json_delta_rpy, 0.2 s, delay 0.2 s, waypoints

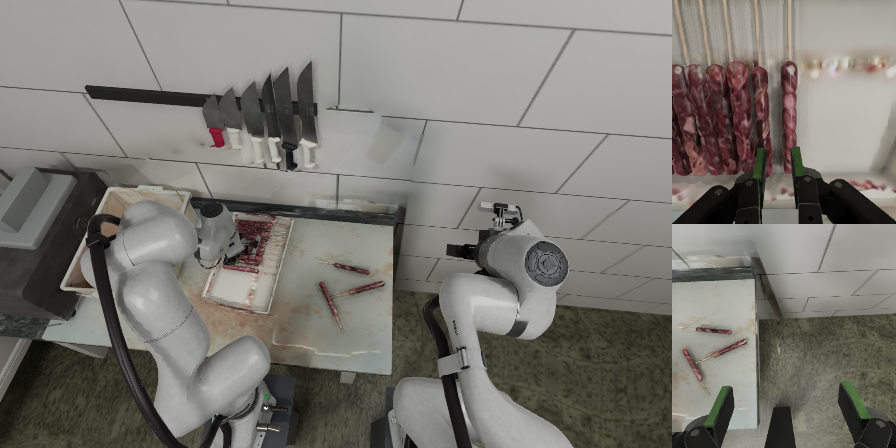R 353 -313 557, 51 0 -86, 0 -100 0, 91. L 489 420 88, 1 0 -100, -100 4 -1, 26. Camera -92 -1 1356, 52 4 -85, 10 -100 2

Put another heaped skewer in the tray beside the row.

{"left": {"position": {"x": -14.5, "y": -2.1, "z": 11.9}, "rotation": {"roll": -0.1, "pitch": 0.8, "yaw": -0.6}}}
